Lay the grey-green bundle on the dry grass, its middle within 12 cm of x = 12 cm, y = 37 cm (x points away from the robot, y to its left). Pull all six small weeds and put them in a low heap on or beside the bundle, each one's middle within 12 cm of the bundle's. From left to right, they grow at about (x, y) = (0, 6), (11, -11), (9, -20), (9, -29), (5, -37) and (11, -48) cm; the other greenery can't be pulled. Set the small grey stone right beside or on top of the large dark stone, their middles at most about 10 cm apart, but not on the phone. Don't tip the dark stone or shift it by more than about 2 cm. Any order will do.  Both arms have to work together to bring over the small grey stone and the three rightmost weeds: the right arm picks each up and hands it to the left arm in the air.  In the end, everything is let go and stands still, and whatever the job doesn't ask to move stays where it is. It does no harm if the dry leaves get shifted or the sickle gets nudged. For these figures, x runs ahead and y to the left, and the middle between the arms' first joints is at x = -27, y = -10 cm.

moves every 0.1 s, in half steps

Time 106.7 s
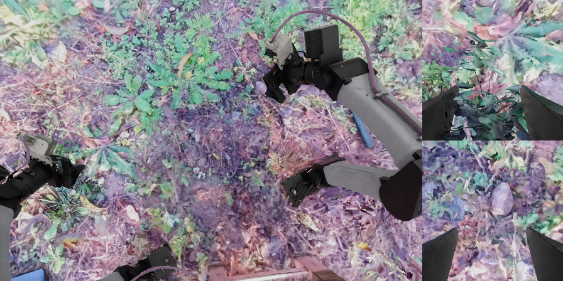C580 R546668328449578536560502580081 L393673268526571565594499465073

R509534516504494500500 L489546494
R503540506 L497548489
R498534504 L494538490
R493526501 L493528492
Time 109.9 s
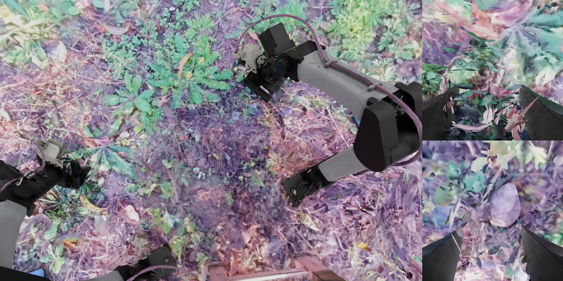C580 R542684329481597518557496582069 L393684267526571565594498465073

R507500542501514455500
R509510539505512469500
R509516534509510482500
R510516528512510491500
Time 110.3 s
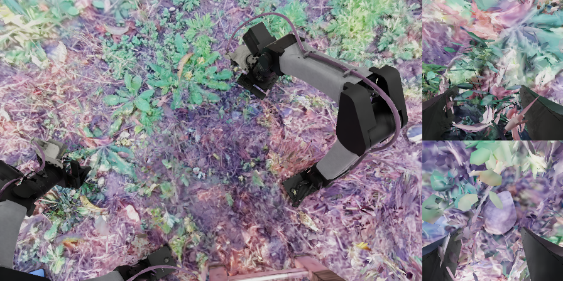C580 R542688331494599516558491581069 L393684267526571565594498465073

R507506524510508494500
R511510513506506492500
R511516508504504493500
R512520507504504493500
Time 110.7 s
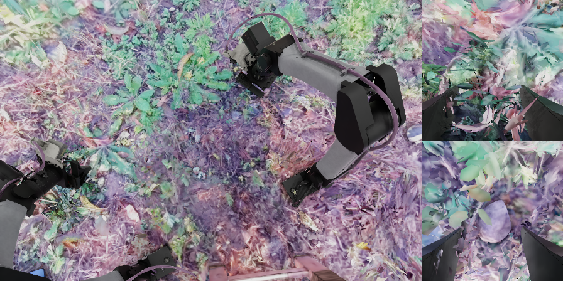C580 R541689333494598519559489580069 L393684267526571565594498465073

R514522503502504492500
R514522503502504492500
R514522503502504492500
R514516503502504492500
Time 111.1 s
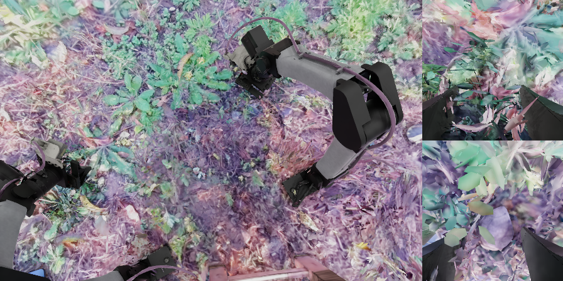C580 R541692333494598518559489580069 L393684267526571565594498465073

R514510503502504492500
R514508503502504492500
R514508503502504492500
R514508503502504492500
R514508503502504492500
R514508503502504492500
R514508503502504492500
R514508503502504492500
R514508503502504492460
R514508503502504492460
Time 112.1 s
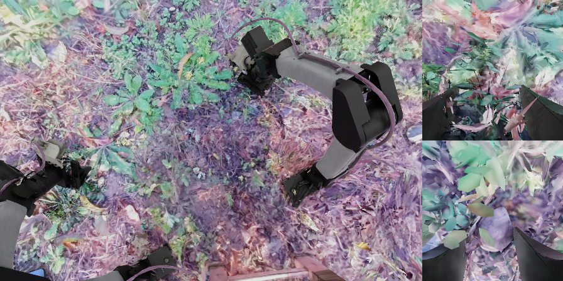C580 R541692333494598518559488580048 L393684267526571565594498465073

R513508505504504493460
R512506502501504494460
R512506502501504494460
R512506504501504494460
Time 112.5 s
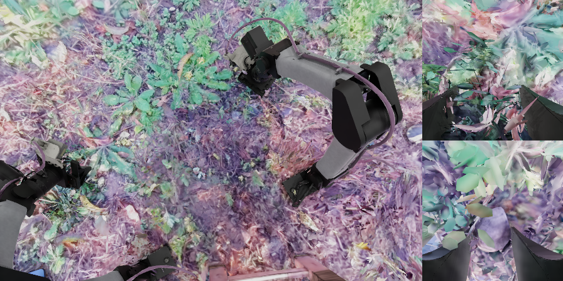C580 R541692333495598519559488580045 L393684267526571565594498465073

R512506502501502494490
R512506504501502494490
R511506501
R511506501
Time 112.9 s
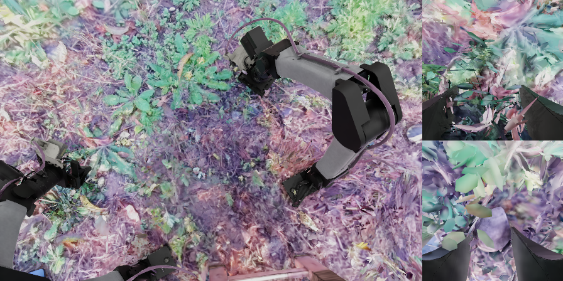C580 R541692333496598519559487580045 L393684267526571565594498465073

R509506500
R507506499
R507506499
R507506499
R507506499 L498500499500500500515
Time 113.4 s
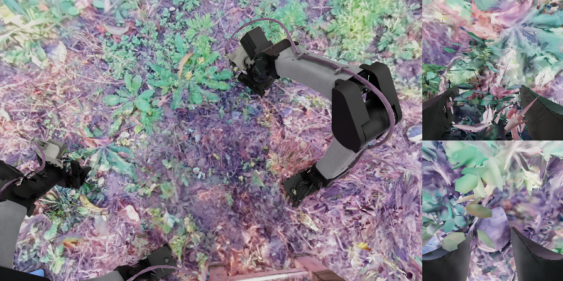C580 R541692333496598520559486579045 L393684267526571565594498465073

R507506499 L498500499500500500515
R507506499 L498500499500500500513
R507506499
R507506499 L497496501
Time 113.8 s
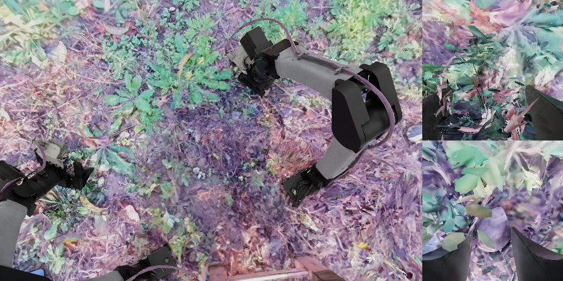C580 R541692333496598520559486579045 L393685266526571565594498465086

R507506499 L497496501
R507496499 L497484501
R507484499 L497472501
R506444501 L496440503
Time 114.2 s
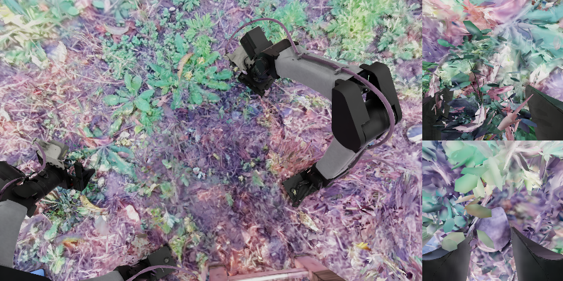C580 R542692332498598518559487580045 L395685264529573562593493465086

R505406503 L490408510505500507500
R481382515508500506490 L491392525511500513500
R461368527517500514490 L496392532514500517500
R458372518519500515490 L507412529511500513500
